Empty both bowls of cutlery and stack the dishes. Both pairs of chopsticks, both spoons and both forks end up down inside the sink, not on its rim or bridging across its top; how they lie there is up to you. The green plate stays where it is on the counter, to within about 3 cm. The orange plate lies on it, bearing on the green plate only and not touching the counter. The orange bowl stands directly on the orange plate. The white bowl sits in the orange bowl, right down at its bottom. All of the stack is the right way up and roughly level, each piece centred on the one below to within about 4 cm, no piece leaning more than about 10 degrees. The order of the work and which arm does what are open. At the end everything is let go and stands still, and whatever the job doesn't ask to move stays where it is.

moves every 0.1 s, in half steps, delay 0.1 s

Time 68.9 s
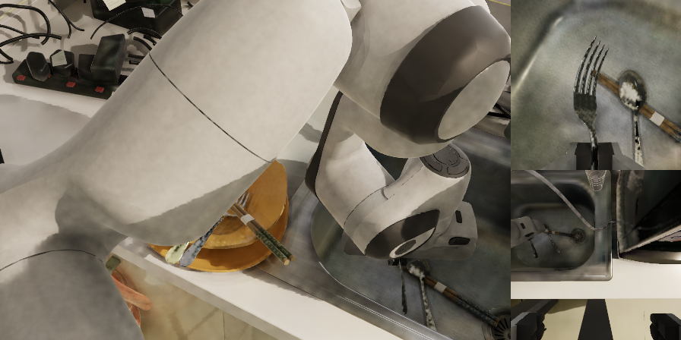C548 R614597317502600505586501449078e552526213 L563715395499599512600501495005e524568351

L526554534
L522548531
L521544527
L519540521
L516536516
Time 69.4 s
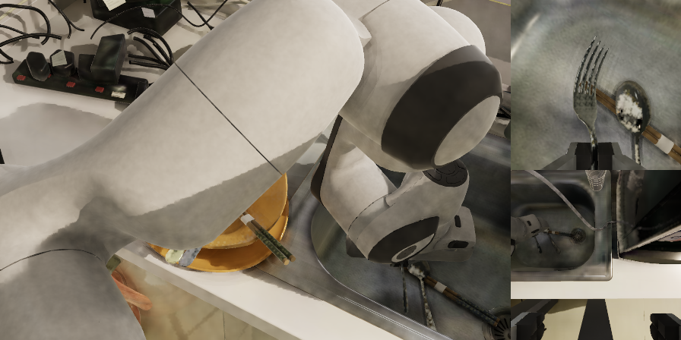C548 R614597317502600505586501449078e552526213 L566723399500599513600501496005e526577354

L514532510
L513530508496496499500
L513528508496496499500
L513526506496496499500
L511522507495496497500
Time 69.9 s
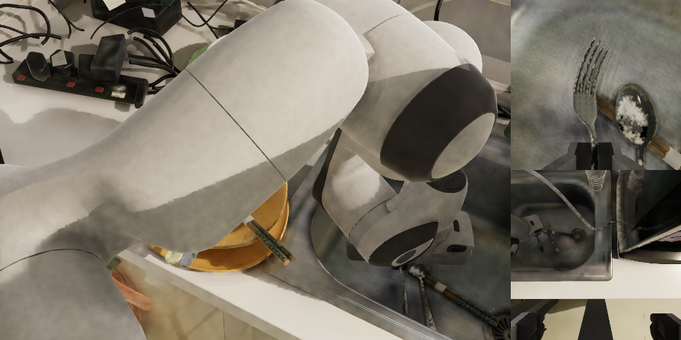C548 R614597317502600505586501449078e552526213 L566727400499599513600501495005e527581355

L510518505495496497500
L510514505495496497500
L509510503495496497528
L509508503495496497528
L509506503495496497519
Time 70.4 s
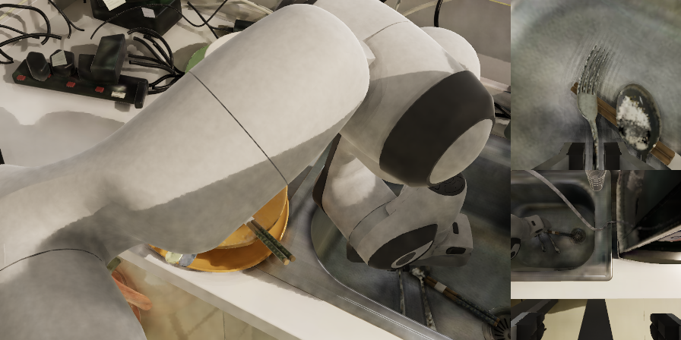C548 R614597317502600505586501449078e552526213 L566728400499599513600501496032e527583355

L509506503495496497500
L508506504
L503506503
L501506502
hold
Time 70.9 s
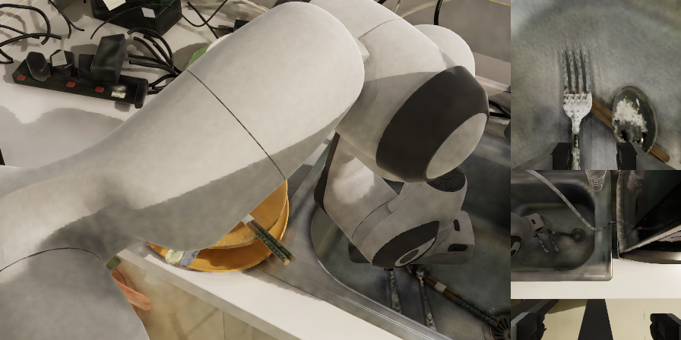C548 R614597317502600505586501449078e552526213 L568729401500599511600500498032e526583356

hold
hold
hold
hold
hold
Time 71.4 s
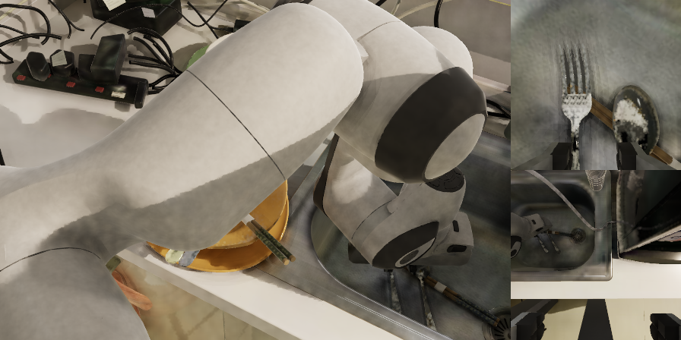C548 R614597317502600505586501449078e552526213 L568729401500599510600500497032e526581356

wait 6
L488454481
L473410462
L460368448
L448336435
L451366444
L445360453
L442356462
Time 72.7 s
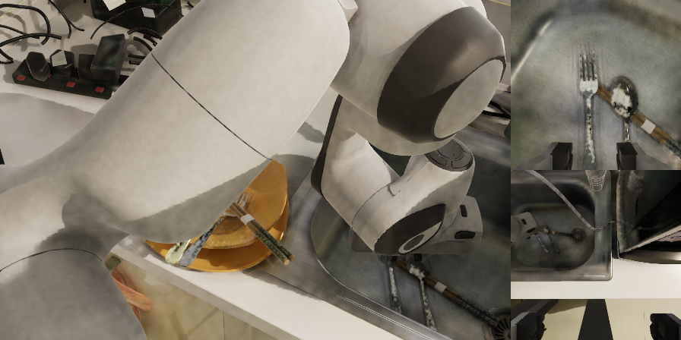C548 R614597317502600505586501449078e552526213 L565709394501599510600499497032e522564351

L439344473
L438328482
L448366483
L438368476496494501500
L424372468494488500500
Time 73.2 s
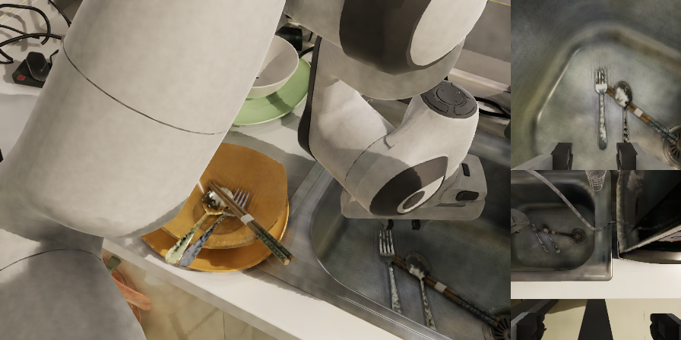C548 R614597317502600505586501449078e552526213 L557683393501599510600499499032e509541343

L414384462485476499500
L409390460478466497500
L408400456475460493500
L410410455474458491500
L409420453477458493500
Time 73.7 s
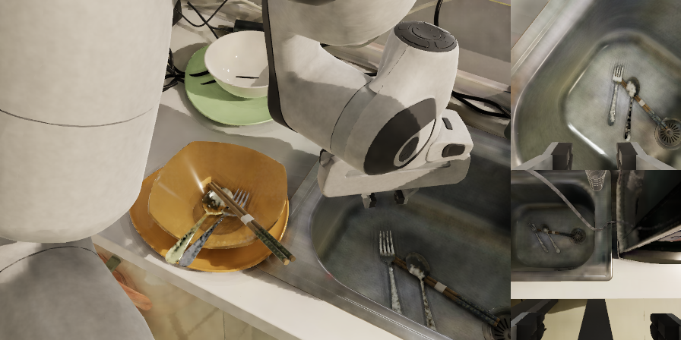C548 R614597317502600505586501449078e552526213 L545665389503600496598498522032e493528335

L409428452477460493500
L408436448477460495500
L405442446477460493500
L403450445482464495500
L399456446486470496500
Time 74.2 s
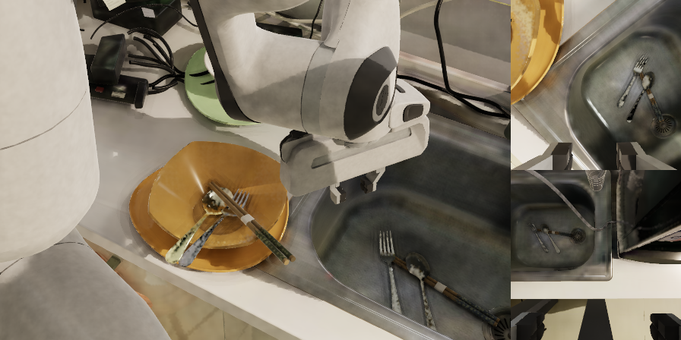C548 R614597317502600505586501449078e552526213 L531655382509598482589500545032e479520327

L395466448493482498500
L400474450497488499500
L417480457499494498500
L427486462
L437492466
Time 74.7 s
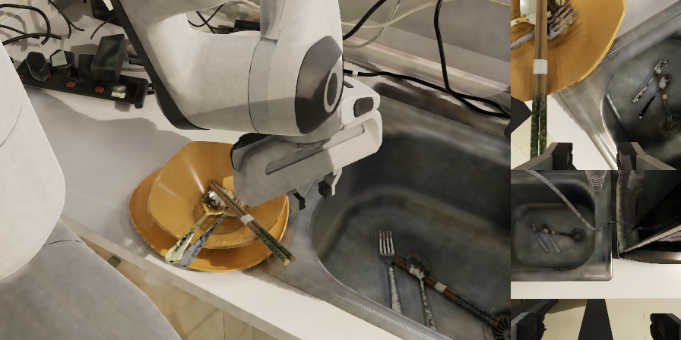C548 R614597317502600505586501449078e552526213 L519652376511597480586500550032e470517319

L442494470
L447496473
L451496478
L458496482
L461496483
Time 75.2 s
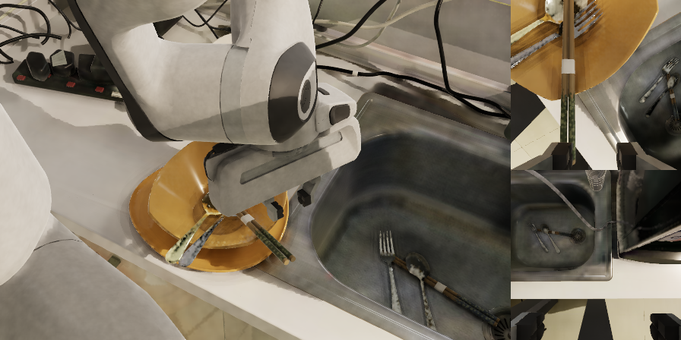C548 R614597317502600505586501449078e552526213 L513652372512597479586500551032e466516315

L462496485
L462498485
L460498486
L465498488
L470496491
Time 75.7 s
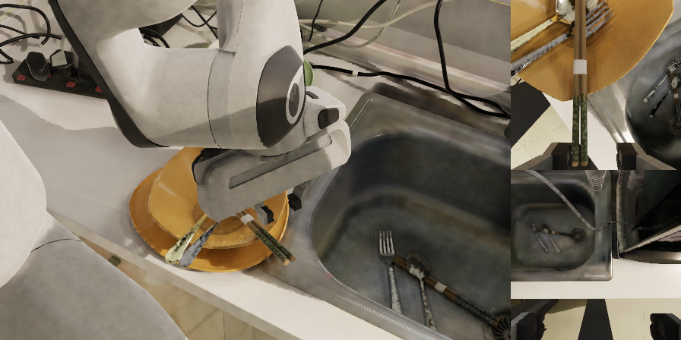C548 R614597317502600505586501449078e552526213 L510653371512597479586500551032e465516313

L474496491
L477496493
L479496492
L479496492
L479496494
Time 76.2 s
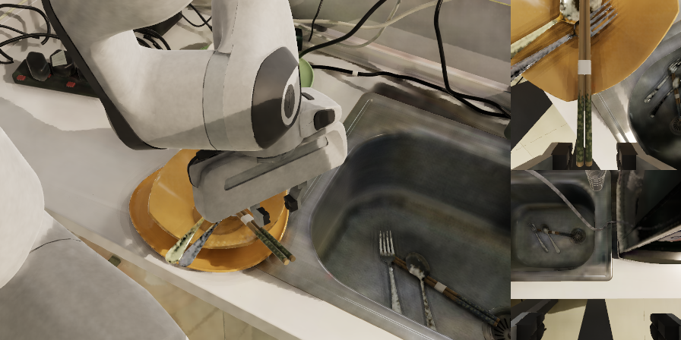C548 R614597317502600505586501449078e552526213 L508652370512597479586500551032e463516312

L484496497
L491498499
L498500501
hold
L503502503
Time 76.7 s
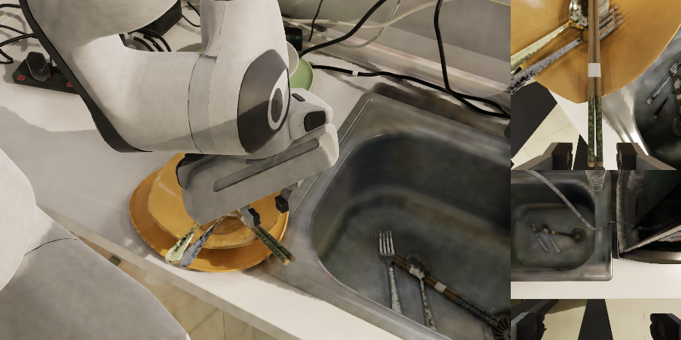C548 R614597317502600505586501449078e552526213 L506652370512597481586499550032e462516310

L505502503
L505502503
L505502503
L505502503
L505502503
L505502503
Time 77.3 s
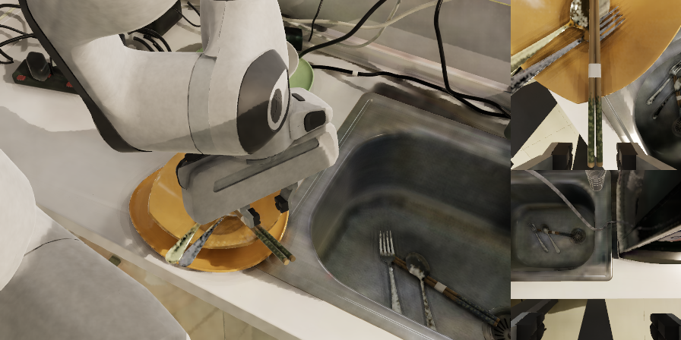C548 R614597317502600505586501449078e552526213 L506652370512597481586499551032e462516311

L505502503
L507532496
L511560488
L512576484
L510582478
L505572482
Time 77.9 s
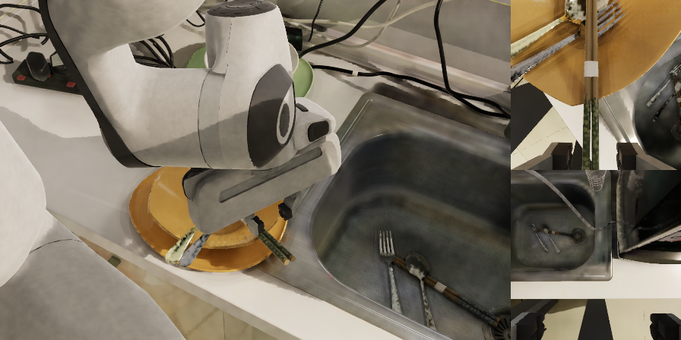C548 R614597317502600505586501449078e552526213 L508660368512598482585500552032e467517316

L503556489
L504540494
L508532498
L508522499
L509516501
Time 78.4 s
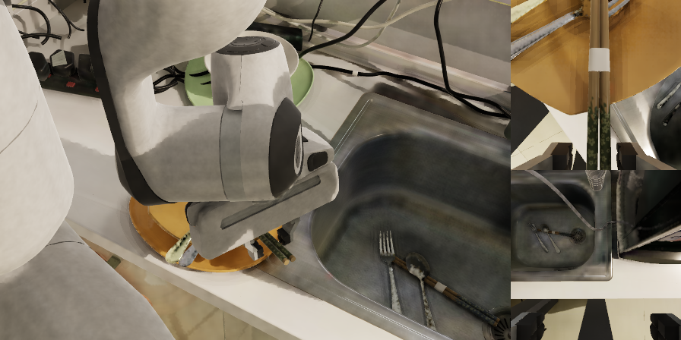C548 R614597317502600505586501449078e552526213 L508666366511598481586501552032e474518323

L507510502499502498495
L507508502499502498495
L506506500499502498493
L504508501499502498493
L504506501499500498493
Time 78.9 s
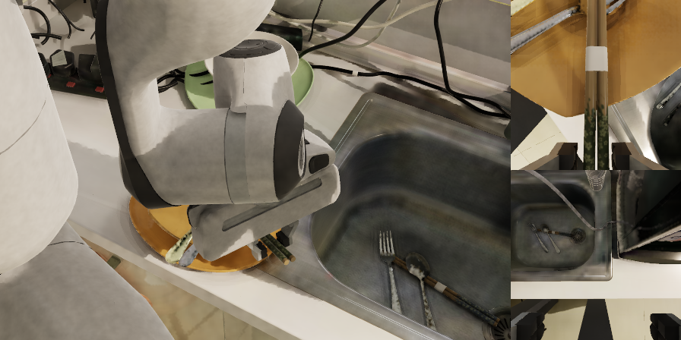C548 R614597317502600505586501449078e552526213 L508666367511598481586501551017e475519324

L503506501499500498493
L503504501500500500495
L500504500500500500495
L498502501500500500506
hold
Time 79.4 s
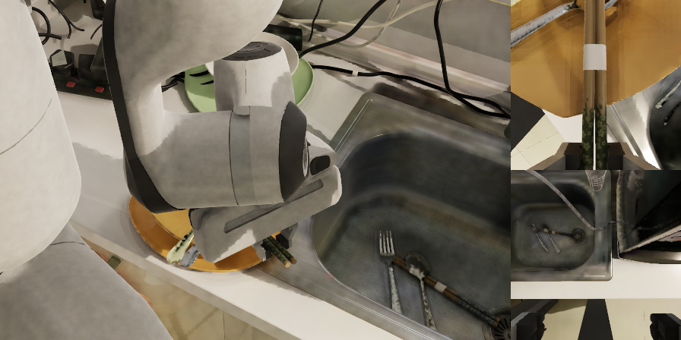C548 R614597317502600505586501449078e552526213 L509667367511597481586500551017e476519325

L498482501
L498464501
L498416501
L497368499
L493366498
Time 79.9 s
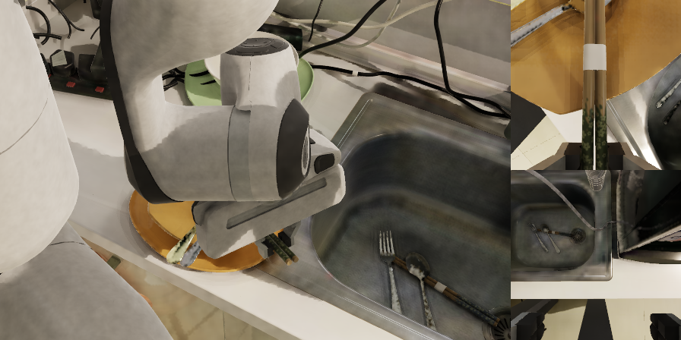C548 R614597317502600505586501449078e552526213 L511660368509597479587502549017e471518320

L484384497503494495500
L478424490505494496500
L474462483
L472484479502496506500
L473492481500496506500
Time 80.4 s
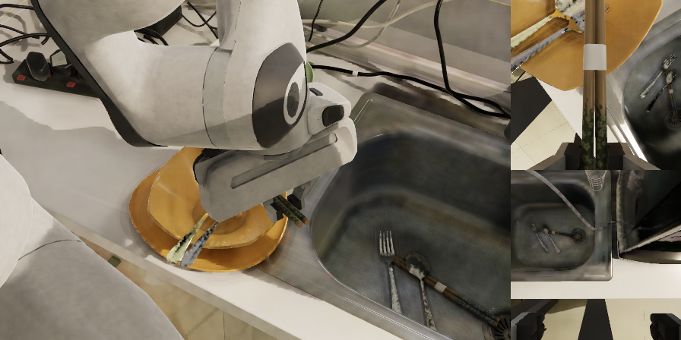C548 R614597317502600505586501449078e552526213 L512649369514597480587498550017e461516309

L476492485500496506500
L479488488
L487486492
L494486496
L499488498
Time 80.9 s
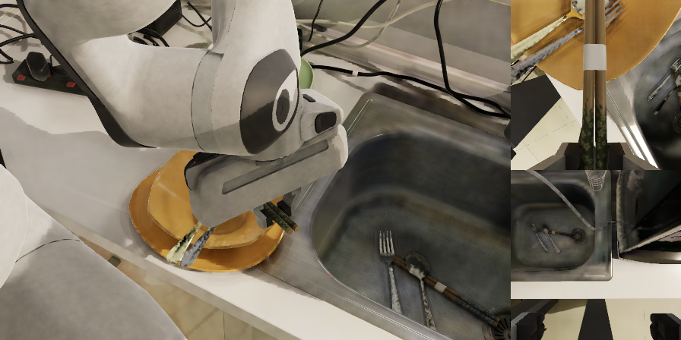C548 R614597317502600505586501449078e552526213 L508649367511597480586501551017e459516307

L502494499
hold
L503504503
L501504504
L501504504
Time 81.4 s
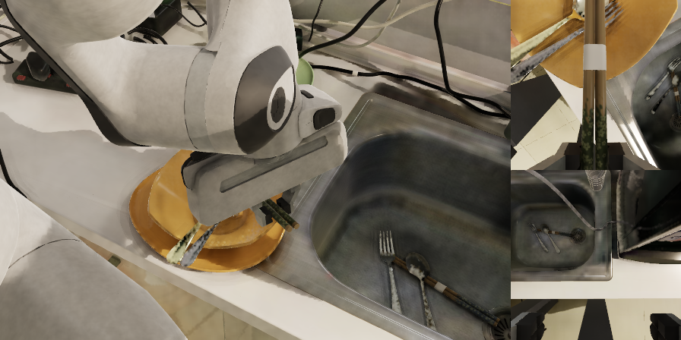C548 R614597317502600505586501449078e552526213 L508648366512597481586500552017e458516305

L501504504
L501504504
L501504504
L501504504
L501504504
L526508517503510501500
L552510532507518502500
L577516545511526503500
L592522552514532504500
L597532553512536505500
L597538553512536505500
